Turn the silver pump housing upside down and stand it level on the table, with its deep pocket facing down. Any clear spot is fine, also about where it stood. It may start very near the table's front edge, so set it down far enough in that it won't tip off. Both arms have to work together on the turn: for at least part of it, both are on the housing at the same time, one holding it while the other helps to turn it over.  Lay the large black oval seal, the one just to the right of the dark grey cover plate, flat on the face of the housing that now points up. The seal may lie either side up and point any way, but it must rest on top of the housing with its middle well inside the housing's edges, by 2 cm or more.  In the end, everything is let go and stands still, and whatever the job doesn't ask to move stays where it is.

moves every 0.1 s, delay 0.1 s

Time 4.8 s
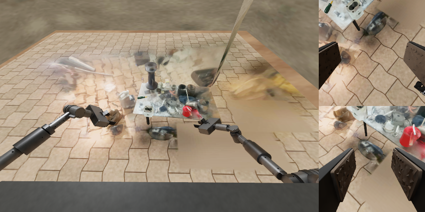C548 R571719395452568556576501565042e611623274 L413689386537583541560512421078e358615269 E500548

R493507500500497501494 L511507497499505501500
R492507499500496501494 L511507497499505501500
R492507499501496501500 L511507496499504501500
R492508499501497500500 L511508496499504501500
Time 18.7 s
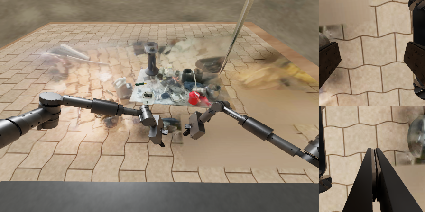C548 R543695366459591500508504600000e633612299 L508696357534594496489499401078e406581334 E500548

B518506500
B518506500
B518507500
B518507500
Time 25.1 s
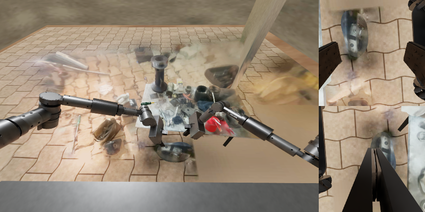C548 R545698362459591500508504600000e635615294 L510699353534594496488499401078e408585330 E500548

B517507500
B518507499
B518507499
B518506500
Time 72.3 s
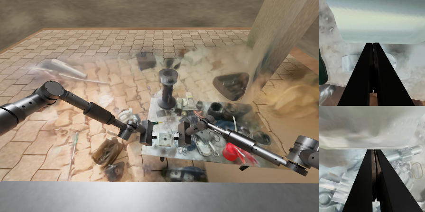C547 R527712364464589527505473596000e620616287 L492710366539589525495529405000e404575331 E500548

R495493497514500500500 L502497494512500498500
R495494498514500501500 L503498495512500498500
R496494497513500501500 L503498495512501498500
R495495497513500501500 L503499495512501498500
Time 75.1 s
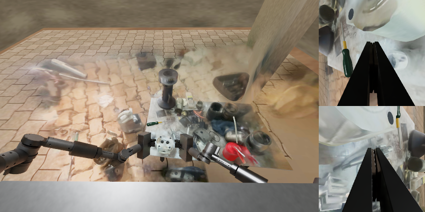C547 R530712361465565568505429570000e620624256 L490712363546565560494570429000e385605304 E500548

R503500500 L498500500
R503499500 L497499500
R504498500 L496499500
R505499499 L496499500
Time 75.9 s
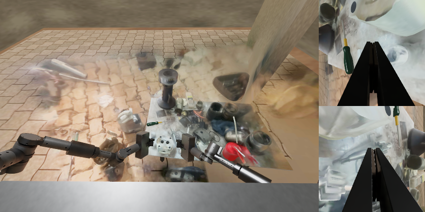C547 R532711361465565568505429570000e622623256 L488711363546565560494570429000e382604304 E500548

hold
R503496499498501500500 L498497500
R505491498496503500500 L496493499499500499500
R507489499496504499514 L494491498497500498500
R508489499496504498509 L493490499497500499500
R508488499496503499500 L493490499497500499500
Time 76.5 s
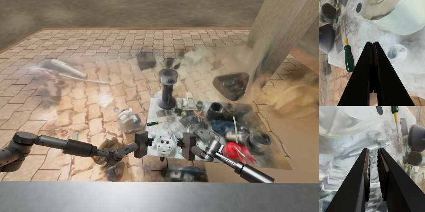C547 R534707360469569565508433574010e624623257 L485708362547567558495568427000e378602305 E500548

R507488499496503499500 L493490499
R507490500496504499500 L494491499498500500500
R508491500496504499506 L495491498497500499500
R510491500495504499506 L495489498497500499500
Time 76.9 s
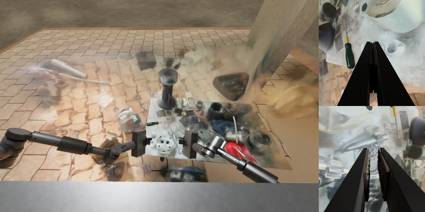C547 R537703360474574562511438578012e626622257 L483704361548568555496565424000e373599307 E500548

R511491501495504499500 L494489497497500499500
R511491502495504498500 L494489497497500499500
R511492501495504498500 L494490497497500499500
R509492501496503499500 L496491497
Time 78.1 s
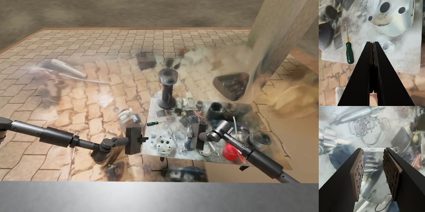C547 R552696362487586549522454586022e629621263 L478692355551572547498555417000e362588311 E500548

R512498504496504499507 L499491494498500499500
R513498504496504499500 L498491494497500499500
R513497504496503499500 L498491494497500499500
R513497504496504499500 L499490494498500499500
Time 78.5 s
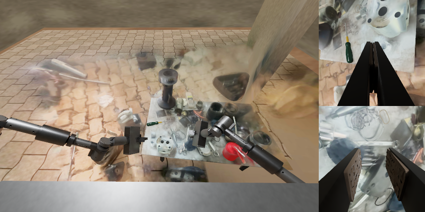C547 R557695363491589544525459588028e629620266 L478688352552574544499552414000e360586312 E500548

R513497505496504499500 L498491493498500499500
R510498504497503499500 L498493495498500499500
R510499503497503499508 L498493495498500500500
R513499503495503499508 L498492494497500499500
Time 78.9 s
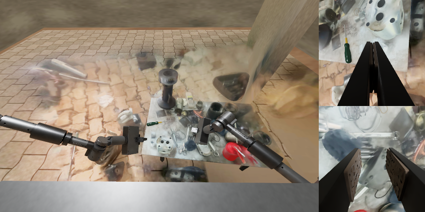C547 R562694365494592540529463588034e629619269 L477685349553574541499549413000e358583313 E500548

R514498505495503499500 L498491494497500499500
R513498505496504499500 L498491494497500499500
R513499504496504499500 L499490494
R513499504496504498500 L498490493498500499500
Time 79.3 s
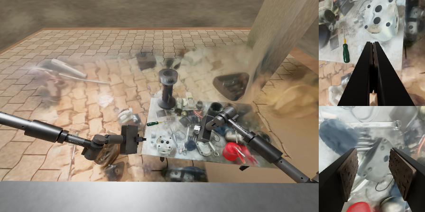C547 R568694366498594533533469589036e629618272 L477681346554575538500545411000e356580314 E500548

R510499503497503499500 L499493495
R509500503497503499508 L499494496498499500500
R512502504496503499508 L498493495497500499500
R513502505495504499500 L498492495
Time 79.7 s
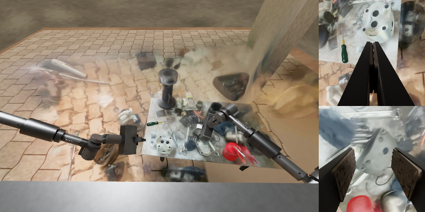C547 R573694368501596528537473589044e629618275 L476678344555576536501542409000e354577314 E500548

R514502504495504499500 L499492495498500499500
R513501504496503499500 L499492495
R513502503496504499500 L499492494498500500500
R508501502497503499500 L499495496
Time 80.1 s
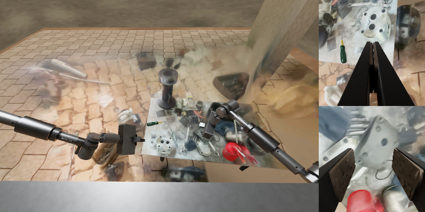C547 R579696369504598521542479588044e628616279 L476674341556576533501539408000e352575315 E500548

R508502503497502499507 L499497498
R512503503496503499507 L499497498499500499500
R513503503496504499500 L499497498
R513504504496504499500 L499497498
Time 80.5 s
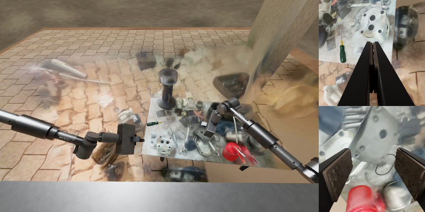C547 R583697370507599516546483587050e628615282 L475673341556576533501538408000e351573315 E500548

R513504504496504499500 L500497498499500500500
R513503504496504499500 L500497498
R509502503497502499500 L500498499
R509503502497502499508 L500499499
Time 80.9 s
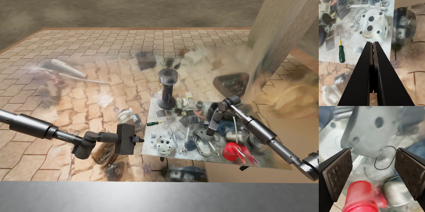C547 R589698371509599510550487586050e627614286 L475672340556577532501537407000e351572315 E500548

R511505502496504499508
R512504503496504499500
R511503503496503499500
R510503502496503499500
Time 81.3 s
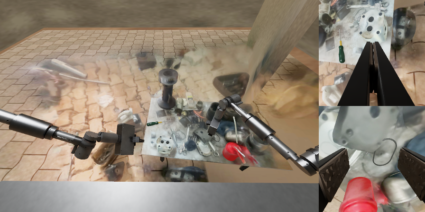C547 R594701372511599503554492584058e626613289 L475672340556577531501537407000e351572315 E500548

R509503502497503499500
R508503502497502499500
R507502502497502499500
R504501501
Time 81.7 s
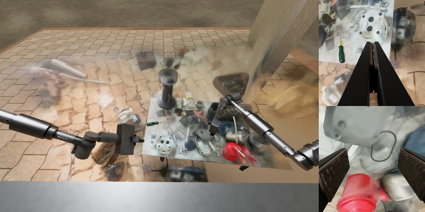C547 R597702373512599498557495582058e625611292 L475672340556577531501537407000e351572315 E500548

R503501500499501500505
R504502500499501500505
R505502501498501500500
R505502501498502500500
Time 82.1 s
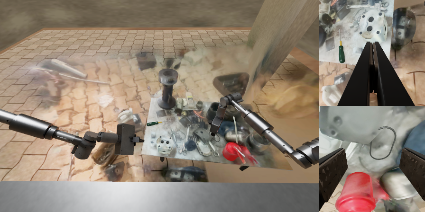C547 R599703373512599496558496581063e624611294 L475672340556577531501537407000e351572315 E500548

R504502501
R504502501499501499500
R504501500
R503501500499501500500
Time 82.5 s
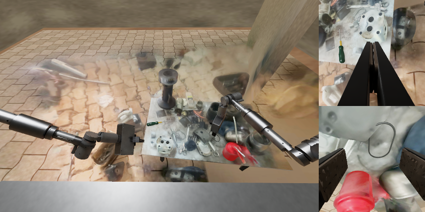C547 R601703373513599494560497580063e624610295 L475672340556577531501537407000e351572315 E500548

R503502500498502500500
R504501501
R503501501499501500500
R503501500
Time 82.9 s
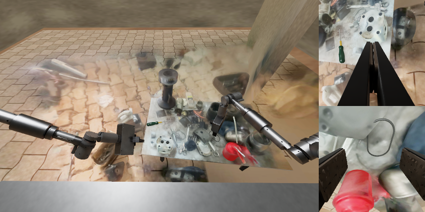C547 R603704373513599491561499579063e623609297 L475672340556577531501537407000e351572315 E500548

R503501500499501499500
R503502501
R503502501498501500500
hold
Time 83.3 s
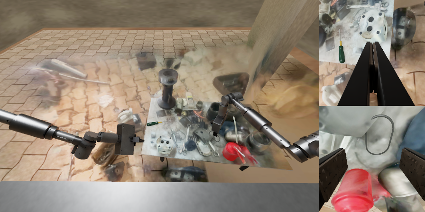C547 R604705373514598489562500578063e623609298 L475672340556577531501537407000e351572315 E500548

hold
hold
hold
R499503499500500500495
R499506498500500500495
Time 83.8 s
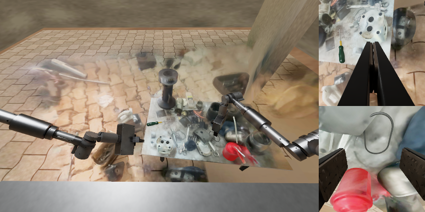C547 R604705373514598489563500578060e622608299 L475672340556577531501537407000e351572315 E500548

R498509496500500500490
R497512495500501500490
R497513495500501500490
R498508497500500500490
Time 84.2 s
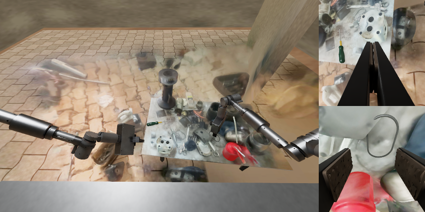C547 R603710372513599489563500578046e621609298 L475672340556577531501537407000e351572315 E500548

R499508497500500500490
R499511497500500500490
R499512497500500500490
R499511497500501500490
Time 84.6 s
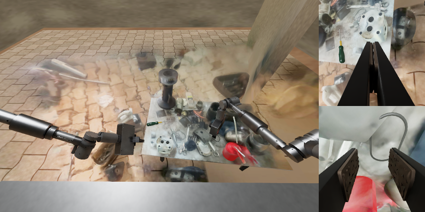C547 R602714371513599489563501577031e620610298 L475672340556577531501537407000e351572315 E500548

R499508498500501500492
R500507498
R501508498
R501508499
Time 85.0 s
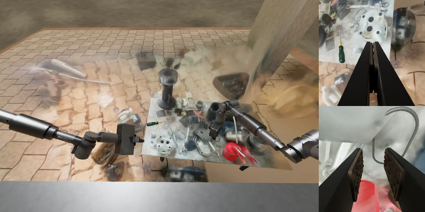C547 R603718369513598488564501577024e618610298 L475672340556577531501537407000e351572315 E500548

R500507499
R500506499
R500505499
R500505499
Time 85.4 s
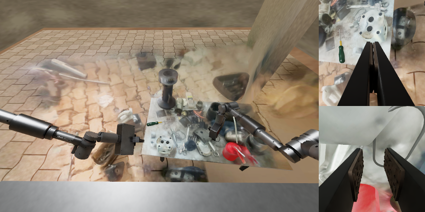C547 R603721369513598488564501577024e617610298 L475672340556577531501537407000e351572315 E500548

R500504499
R501504500
R501504500
R500504499
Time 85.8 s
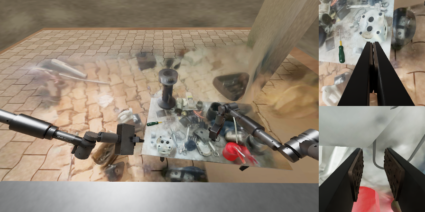C547 R603723369513598488564500577024e617610298 L475672340556577531501537407000e351572315 E500548

R500504499
R500504500
R501504500
R501503500
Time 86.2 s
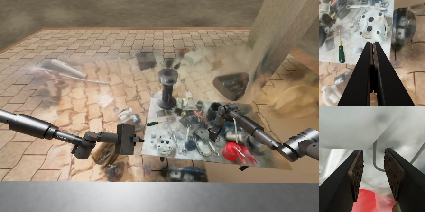C547 R604724369513598489564500577024e616610299 L475672340556577531501537407000e351572315 E500548

R500502500
R500503500
R500504500
R500502499
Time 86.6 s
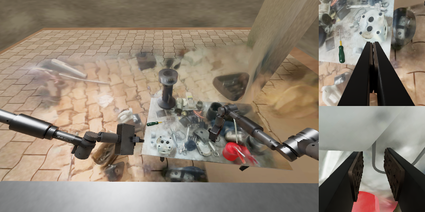C547 R604726369513598489564500577024e615610299 L475672340556577531501537407000e351572315 E500548

R500501499
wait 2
R500500500500500500495
R500500500500500500495
R500500500500500500490
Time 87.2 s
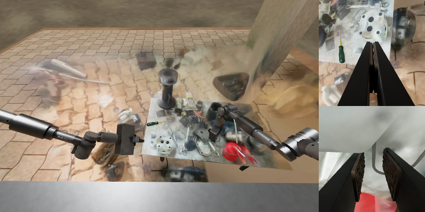C547 R604726369513598489564500577020e615610299 L475672340556577531501537407000e351572315 E500548

R500500500500500500490
R500500500500500500493
R500500500500500500494
R500500500500500500495
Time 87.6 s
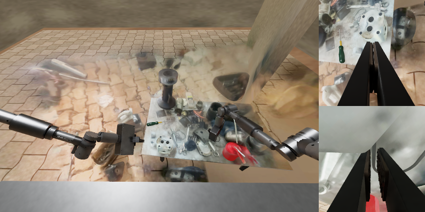C547 R604726369513598489564500577004e615610299 L475672340556577531501537407000e351572315 E500548

hold
hold
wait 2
R500500500500499500505
hold
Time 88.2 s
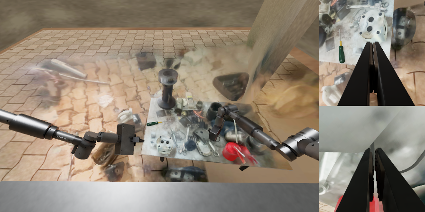C547 R604726369514598489564500577002e615610299 L475672340556577531501537407000e351572315 E500548

hold
hold
R502499500
R503499499
R507500498
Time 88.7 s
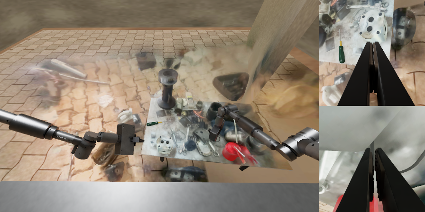C547 R604726369513598489563500578002e616610299 L475672340556577531501537407000e351572315 E500548

R510500498
R512499497
R513500496
R511500497
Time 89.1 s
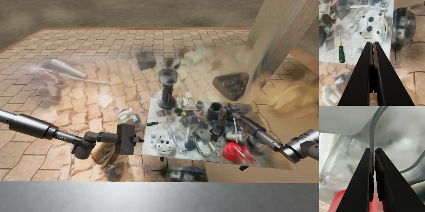C547 R608726367513598489563500578002e618610297 L475672340556577531501537407000e351572315 E500548

R509499498
R505494500
R501490500
R499488501
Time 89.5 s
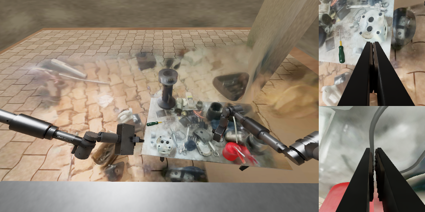C547 R610724367513598489563500578002e621611296 L475672340556577531501537407000e351572315 E500548

R498487501
R497487501
R498490500
R496490500
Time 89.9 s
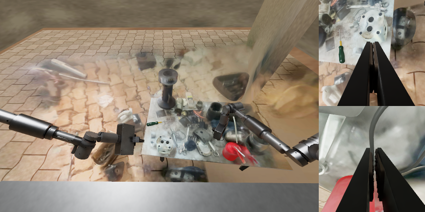C547 R609719367513598489563500578002e623611295 L475672340556577531501537407000e351572315 E500548

R495489500
R494488501
R494488501
R494488501
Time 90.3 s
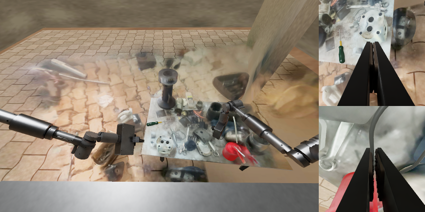C547 R606714367513598489563500578002e624611294 L475672340556577531501537407000e351572315 E500548

R494489501
R494489501
R493489501
R493488501
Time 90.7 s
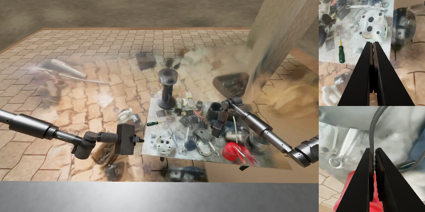C547 R603709367513598489563501578002e624611294 L475672340556577531501537407000e351572315 E500548

R492488500
R496493500
R496493501
R493490501
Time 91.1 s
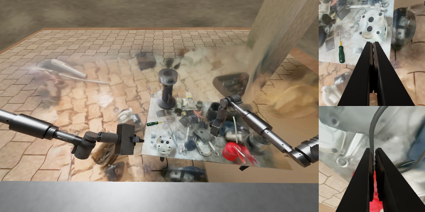C547 R600706367513598488563501578002e624611294 L475672340556577531501537407000e351572315 E500548

R494490501
R497494501
R499498500
hold
